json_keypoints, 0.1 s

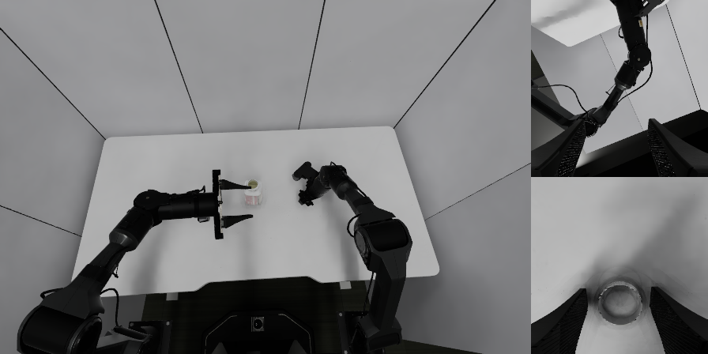R 432 -200 14, 12 15 -98, 64 -77 -4, 59. L 302 12 305, 11 -97 -20, 92 2 40, 61. Camera 70 -16 920, 44 -3 -90, -3 -100 2
{"right": {"points": [418.2, -218.6, 131.9, 406.9, -169.7, 15.9, 457.8, -230.4, 12.5]}, "left": {"points": [288.1, 128.5, 329.3, 338.9, 12.8, 321.0, 264.5, 10.9, 288.6]}}

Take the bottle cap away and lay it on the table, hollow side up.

{"right": {"points": [418.4, -220.5, 145.1, 410.7, -172.1, 28.5, 460.9, -234.1, 26.7]}, "left": {"points": [287.0, 130.1, 329.4, 339.4, 14.9, 320.6, 264.2, 12.6, 287.3]}}
